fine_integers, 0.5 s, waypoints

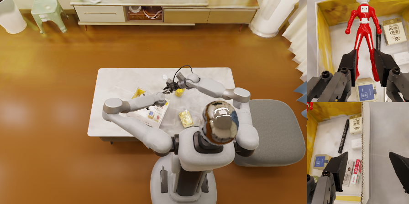R 555 176 175, 10 69 -71, 88 -40 -27, 59. L 446 348 155, 29 43 -86, 83 -55 0, 27. Camera -263 254 1584, 45 0 -89, 0 -100 0
55513,17622,17513,-21327,-12226,-6133,5879,44561,34774,15525,-24736,-13263,-6888,2653

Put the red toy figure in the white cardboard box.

55510,17585,17419,-21344,-12235,-6142,5816,44353,34907,8427,-24708,-13217,-6799,0
